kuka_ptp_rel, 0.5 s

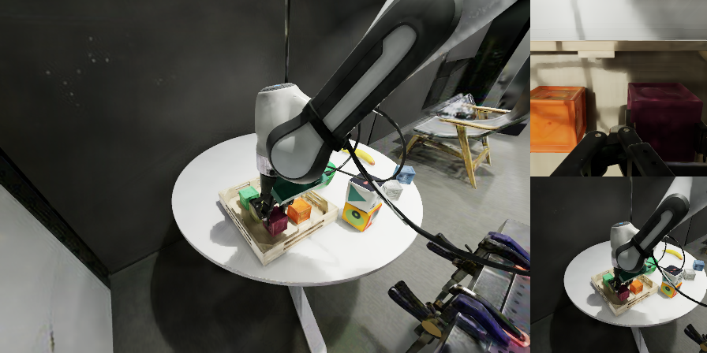R joints 19 40 4 -107 -2 146 26, 584 256 66, -1 3 -100, 3 100 3, 49. Camera 277 484 476, 69 -45 -57, -57 -82 -4

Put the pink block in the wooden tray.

PTP_REL {A1 0.06, A2 1.16, A3 -0.06, A4 0.28, A5 0.03, A6 0.94, A7 0.11}
GRIP(9.4)
